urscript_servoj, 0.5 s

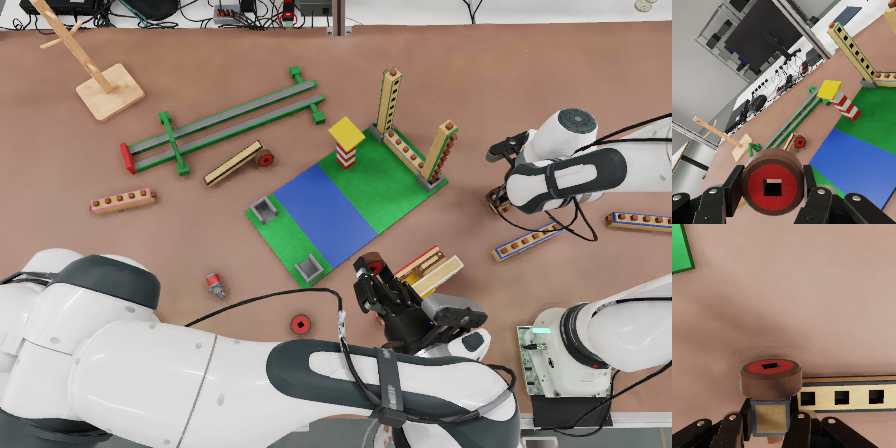R joints 23 -1 -7 -162 5 161 -15, 348 -423 43, -1 0 -100, 45 -89 0, 32. L joints -105 32 -1 -79 53 64 -79, 85 -40 369, 85 38 -37, 3 -73 -68, 51. Camera -87 15 1036, 35 1 -94, -1 -100 -1
servoj([0.4038, -0.0121, -0.1270, -2.8267, 0.0929, 2.8099, -0.2532]) # right
rq_move(163) # right
servoj([-1.8254, 0.5596, -0.0225, -1.3753, 0.9270, 1.1214, -1.3804]) # left
rq_move(105) # left

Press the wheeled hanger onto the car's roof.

servoj([0.3878, -0.0948, -0.1194, -2.8326, 0.0453, 2.7384, -0.2203]) # right
rq_move(255) # right
servoj([-1.8254, 0.5596, -0.0225, -1.3767, 0.9270, 1.1214, -1.3809]) # left
rq_move(221) # left
